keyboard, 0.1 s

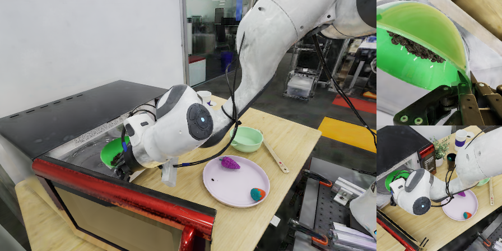R -216 394 391, -69 66 30, -7 35 -93, 6. Camera 554, 0 53 85, 100 0 0

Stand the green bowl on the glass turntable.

> a9 w5 x6
